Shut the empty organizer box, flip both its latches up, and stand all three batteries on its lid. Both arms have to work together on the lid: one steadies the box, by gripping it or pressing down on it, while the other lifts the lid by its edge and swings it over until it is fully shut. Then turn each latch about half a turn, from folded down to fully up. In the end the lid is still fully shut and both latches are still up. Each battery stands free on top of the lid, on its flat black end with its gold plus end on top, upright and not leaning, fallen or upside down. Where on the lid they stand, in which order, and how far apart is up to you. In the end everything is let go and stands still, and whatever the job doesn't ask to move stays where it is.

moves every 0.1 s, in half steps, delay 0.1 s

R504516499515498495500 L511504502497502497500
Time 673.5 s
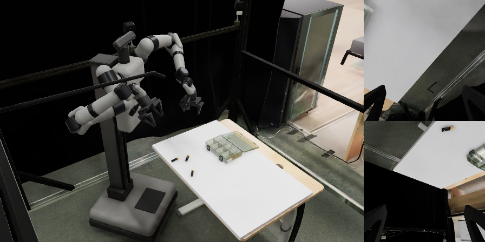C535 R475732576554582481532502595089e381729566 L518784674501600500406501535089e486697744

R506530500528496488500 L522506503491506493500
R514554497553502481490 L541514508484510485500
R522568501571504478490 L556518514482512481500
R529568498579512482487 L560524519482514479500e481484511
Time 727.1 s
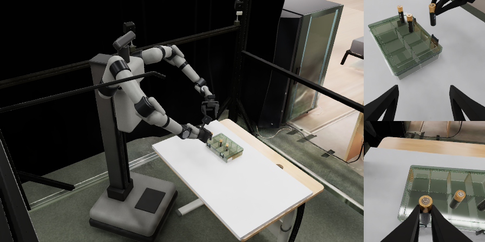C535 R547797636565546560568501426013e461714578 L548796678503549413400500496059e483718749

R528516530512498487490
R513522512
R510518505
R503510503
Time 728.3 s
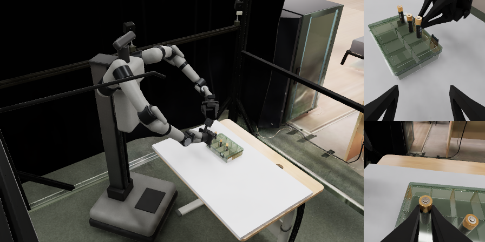C535 R552801641568533565569501427013e462727583 L548796678503549413400500496059e483718749

hold
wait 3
R499510496
R496520495
R498522494
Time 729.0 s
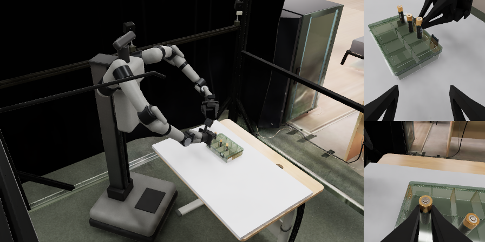C535 R552802641568534565569500427013e462728583 L548796678503549413400500496059e483718749

R497522499
R501510504
R502504506
R500502506
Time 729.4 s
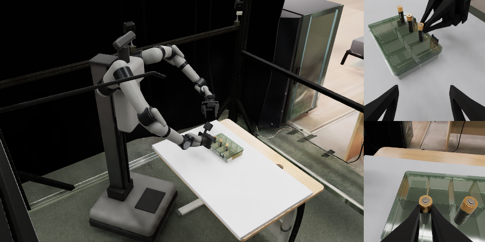C535 R551806639568535564568500427013e462730584 L548796678503549413400500496059e483718749

R499502504
R499502503500500500523
R499502503500500500523
R501502502500500500519
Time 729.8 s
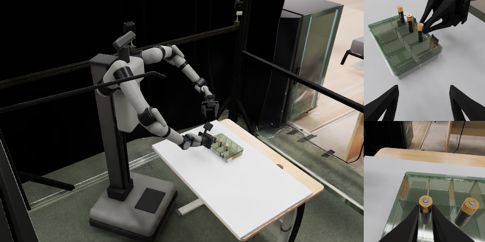C535 R551806639569535564568500427023e462730584 L548796678503549413400500496059e483718749

hold
hold
hold
hold
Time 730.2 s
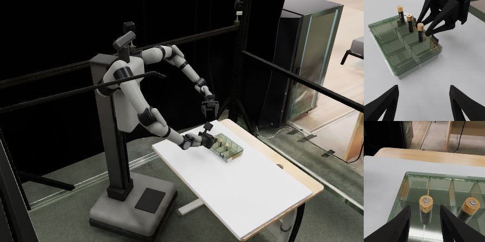C535 R551806639569535564568500427033e462730584 L548796678503549413400500496059e483718749

R493494492
R484486485
R474470480
R475458460
R471442451499502498527
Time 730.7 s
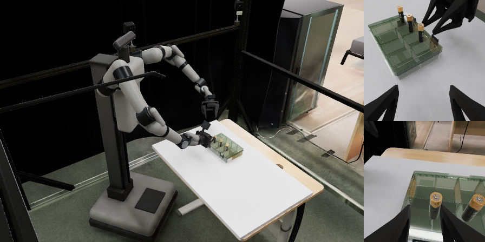C535 R547804639567535566570501428033e460727580 L548796678503549413400500496059e483718749

R466434448499502498527
R470442451499502498516
R476452458e463460462
R487474475e475482477
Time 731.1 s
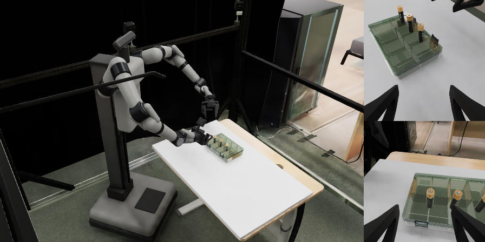C535 R540793631567534566570501428060e455717573 L548796678503549413400500496059e483718749

R497490486
R501502491
hold
hold
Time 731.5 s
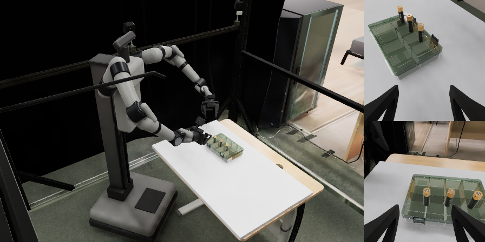C535 R539790629568534565569501428060e452715570 L548796678503549413400500496059e483718749

hold
hold
hold
hold
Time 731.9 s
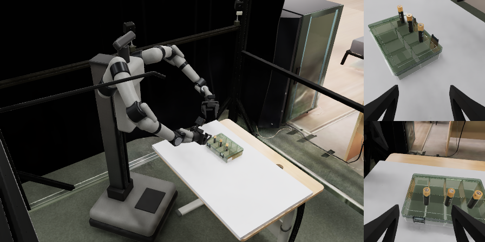C535 R539791629568534565569501428060e452715570 L548796678503549413400500496059e483718749

hold
hold
hold
hold
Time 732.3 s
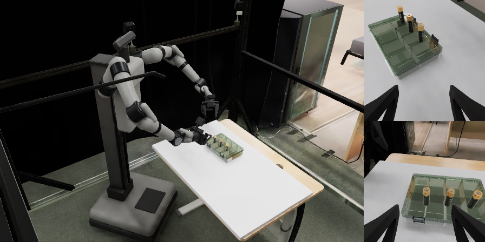C535 R539791628568534565569501428060e452715570 L548796678503549413400500496059e483718749

hold
hold
hold
hold
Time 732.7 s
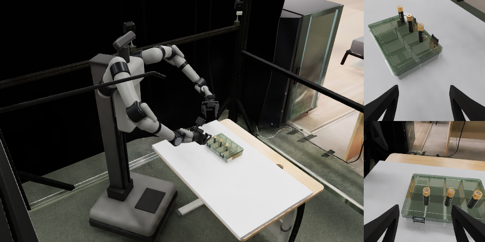C535 R539791628568534565569501428060e452715570 L548796678503549413400500496059e483718749

done
